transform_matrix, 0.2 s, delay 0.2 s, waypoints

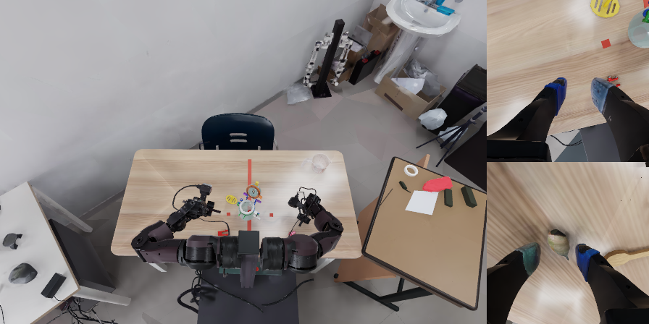R 282 -279 14, 3 -2 -100, 85 -52 3, 35. L 261 194 185, 40 -11 -91, -27 -96 0, 25. Camera -195 22 1337, 51 1 -86, 2 -100 0
right matrix: 0.524 0.851 0.026 0.282 0.851 -0.524 -0.022 -0.279 -0.005 0.034 -0.999 0.014; gripper: 0.035
left matrix: 0.875 -0.269 0.403 0.261 -0.245 -0.963 -0.113 0.194 0.419 0.000 -0.908 0.185; gripper: 0.025

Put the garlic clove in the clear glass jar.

right matrix: 0.523 0.852 0.030 0.283 0.852 -0.522 -0.024 -0.278 -0.005 0.038 -0.999 0.013; gripper: 0.028
left matrix: 0.874 -0.270 0.404 0.261 -0.245 -0.963 -0.114 0.195 0.420 0.000 -0.908 0.185
